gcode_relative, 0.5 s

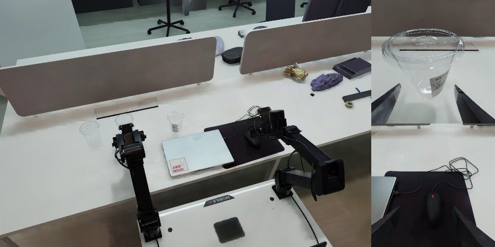R 286 -309 140, 79 0 -62, -1 -100 -2, 88. L 522 309 58, 97 1 -26, 1 -100 0, 87. Camera -462 312 1072, 67 -22 -71, -31 -95 0

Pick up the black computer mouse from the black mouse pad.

T1 G91 G1 X32.4 Y-7.3 Z-11.3 A-0.4 B32.0 C1.2 S87.8
T2 G91 G1 X-89.1 Y-73.9 Z21.2 A1.2 B3.6 C-6.9 S87.5
